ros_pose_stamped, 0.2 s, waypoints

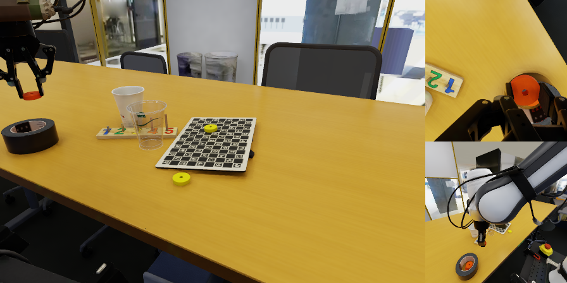R 405 218 160, 2 0 -100, -72 69 -1, 35. Camera -6 -369 332, 83 34 -44, 37 -93 -1
pose: {position: {x: 0.4046, y: 0.2181, z: 0.1599}, orientation: {x: -0.391, y: 0.920, z: -0.004, w: 0.007}}
gripper: {position: 0.0351}

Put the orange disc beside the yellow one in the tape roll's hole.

pose: {position: {x: 0.4320, y: 0.2978, z: 0.1271}, orientation: {x: -0.384, y: 0.923, z: 0.000, w: 0.001}}
gripper: {position: 0.0000}
